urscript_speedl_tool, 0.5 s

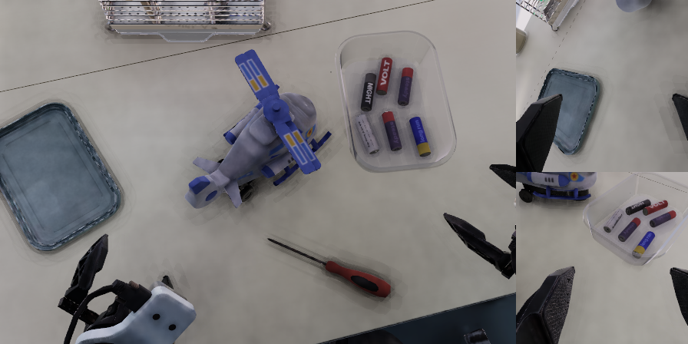R 231 616 191, -60 44 66, 71 -8 70, 70. L -127 636 122, 8 45 89, 66 65 -39, 82. Camera 700, 0 94 33, 100 0 0

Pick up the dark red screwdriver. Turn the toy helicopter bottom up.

speedl(in_tool([-0.011, -0.090, 0.015, 0.25, 0.03, -0.05]), a=5) # right
rq_move(71) # right
speedl(in_tool([0.062, 0.011, 0.027, 0.03, 0.01, 0.73]), a=5) # left
rq_move(18) # left
